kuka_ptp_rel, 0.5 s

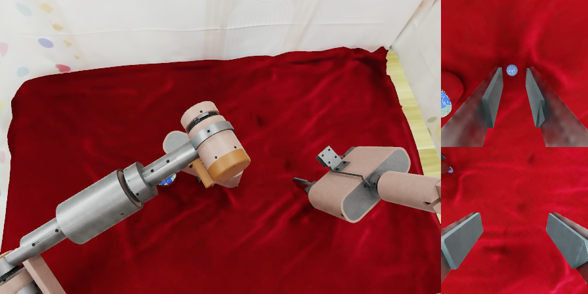R joints 116 -88 -108 -105 19 100 -11, 433 -142 113, 40 30 -87, 61 -79 1, 67. L joints -122 -101 150 -77 -23 101 -40, 450 69 35, 0 -1 -100, -39 -92 1, 23. Camera 258 61 695, 37 -4 -93, -4 -100 2

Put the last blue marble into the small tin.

R: GRIP(67.7)
L: PTP_REL {A1 0.83, A2 0.34, A3 0.06, A4 2.19, A5 0.73, A6 -2.72, A7 1.06}
L: GRIP(24.4)
